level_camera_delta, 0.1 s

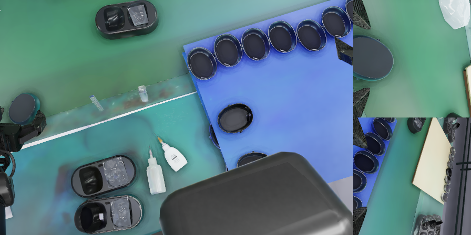R 390 940 368, -52 58 63, 77 1 64, 95. L -425 1158 210, 3 73 68, 100 1 -6, 95. Camera 1168, 0 99 15, 100 0 0

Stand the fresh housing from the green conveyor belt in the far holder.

L500506502500500500500
